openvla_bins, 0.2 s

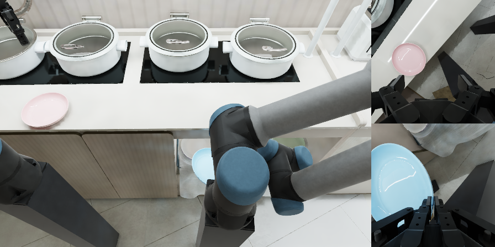R 210 223 966, -58 40 71, 68 72 15, 5. L -487 -257 699, 0 61 79, 66 59 -46, 85. Camera 1323, 0 -60 -80

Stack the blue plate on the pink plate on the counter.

125 113 123 127 119 109 0 128 128 128 128 128 128 255
